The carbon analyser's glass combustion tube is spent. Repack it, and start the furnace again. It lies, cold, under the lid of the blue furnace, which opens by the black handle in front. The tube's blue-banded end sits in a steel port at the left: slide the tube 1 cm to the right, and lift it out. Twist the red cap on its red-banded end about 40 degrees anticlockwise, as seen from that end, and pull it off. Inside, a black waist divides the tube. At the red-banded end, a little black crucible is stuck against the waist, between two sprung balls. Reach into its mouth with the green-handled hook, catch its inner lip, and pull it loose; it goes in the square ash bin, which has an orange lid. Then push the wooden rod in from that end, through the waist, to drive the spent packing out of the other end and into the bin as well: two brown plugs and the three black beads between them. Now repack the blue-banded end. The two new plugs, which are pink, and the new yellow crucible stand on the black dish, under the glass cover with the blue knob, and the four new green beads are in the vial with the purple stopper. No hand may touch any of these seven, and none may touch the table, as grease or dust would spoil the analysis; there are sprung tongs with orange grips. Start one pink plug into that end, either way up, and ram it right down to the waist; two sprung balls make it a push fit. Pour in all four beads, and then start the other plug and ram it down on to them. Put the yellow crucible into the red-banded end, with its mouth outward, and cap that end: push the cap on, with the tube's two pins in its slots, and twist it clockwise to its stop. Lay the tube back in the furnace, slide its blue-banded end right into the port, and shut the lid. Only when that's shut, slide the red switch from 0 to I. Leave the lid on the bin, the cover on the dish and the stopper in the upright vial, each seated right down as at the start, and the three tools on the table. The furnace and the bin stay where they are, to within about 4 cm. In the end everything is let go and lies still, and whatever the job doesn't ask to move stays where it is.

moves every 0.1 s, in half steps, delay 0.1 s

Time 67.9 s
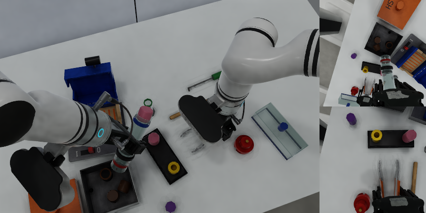C566 R532668310501600501445500583053e573560288 L487637293531593519428510568034e429560236

hold
hold
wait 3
R498482499
R498464499
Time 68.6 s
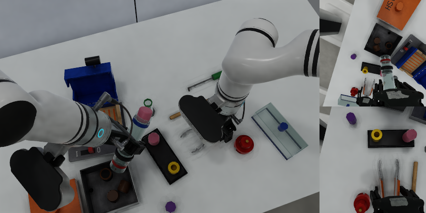C566 R532668310501600501445500583059e574560289 L486637293530593519427510568034e429560236

R504436510500502506500
R510420519502504512500
R533458557507506525471
R549502580508508538471
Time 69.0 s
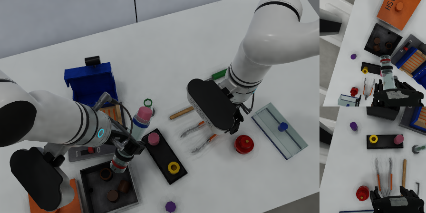C566 R533656313494600502445495584054e583555291 L486637293530593519427510568034e429560236

R568522592508514540481
R559520593509516541500
R545516570505514530500
R533512546503512519500
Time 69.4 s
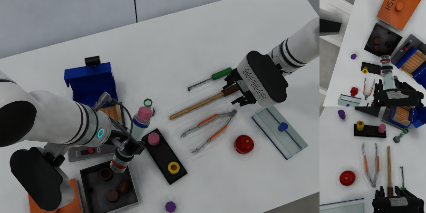C566 R544660330467594509453476585031e601559286 L486637293530593519427510568034e429560236

R507504520500508511500
R502500505
R496498500
R496498498
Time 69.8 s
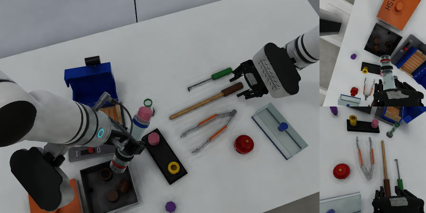C566 R547661334462592511458472587031e602562284 L486637293530593519427510568034e429560236

hold
hold
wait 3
R492518503
R484536507
